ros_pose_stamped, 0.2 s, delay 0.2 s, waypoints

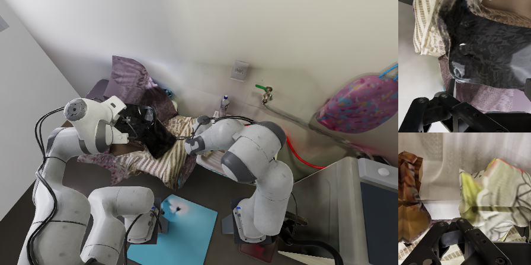R 381 -34 26, 0 -1 -100, -93 36 0, 59. L 349 352 381, 46 -2 -89, 0 100 -2, 87. Camera -134 11 1106, 51 -2 -86, 0 -100 3
right_pose: {position: {x: 0.3809, y: -0.0339, z: 0.0260}, orientation: {x: 0.566, y: -0.825, z: 0.003, w: 0.001}}
right_gripper: {position: 0.0585}
left_pose: {position: {x: 0.3492, y: 0.3524, z: 0.3810}, orientation: {x: -0.003, y: 0.971, z: -0.011, w: 0.238}}
left_gripper: {position: 0.0872}

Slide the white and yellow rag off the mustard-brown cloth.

right_pose: {position: {x: 0.3769, y: -0.0373, z: 0.0268}, orientation: {x: 0.566, y: -0.824, z: 0.001, w: -0.001}}
right_gripper: {position: 0.0673}
left_gripper: {position: 0.0873}
